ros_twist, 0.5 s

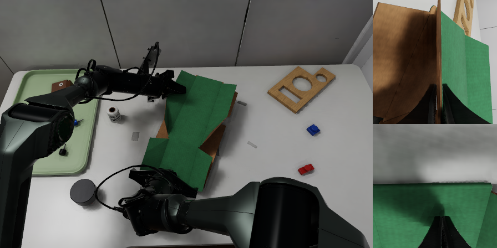R 258 36 35, 60 -17 -78, 31 95 4, 0. L 504 -1 78, 16 -90 -40, -18 -43 89, 3. Camera -1 -2 698, 53 -1 -85, -2 -100 0

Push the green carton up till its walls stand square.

right_twist: {linear: {x: -0.016, y: 0.005, z: -0.002}, angular: {x: 0.02, y: 0.00, z: 0.01}}
right_gripper: {position: 0.001}
left_twist: {linear: {x: -0.068, y: 0.028, z: 0.055}, angular: {x: 0.00, y: -0.01, z: 0.00}}
left_gripper: {position: 0.000}
